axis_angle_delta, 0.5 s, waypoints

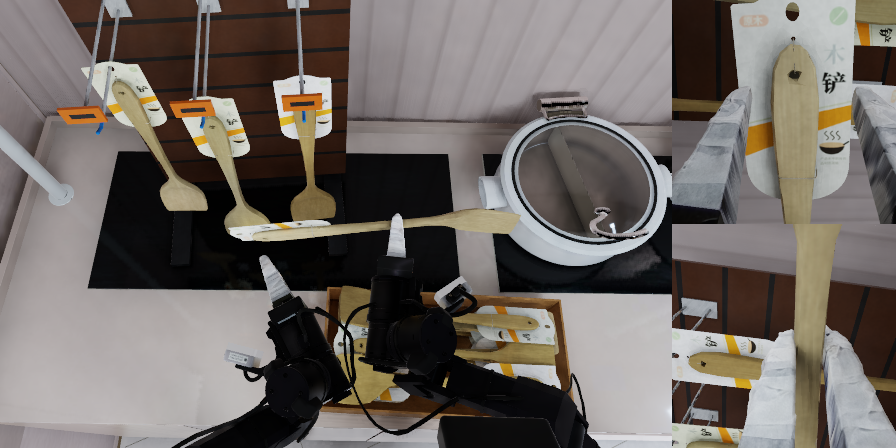R 376 81 381, 99 -10 6, 6 -9 -99, 16. L 312 265 359, 87 49 6, -11 6 99, 50. Camera 72 161 1042, 42 2 -91, 3 -100 0

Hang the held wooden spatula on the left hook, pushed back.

right position: 0.0 0.1 -0.2; rotation: -0.89 0.41 0.21 0.3; gripper: 0.0
left position: 2.9 1.0 -0.4; rotation: -0.55 -0.80 -0.25 1.9; gripper: 5.0
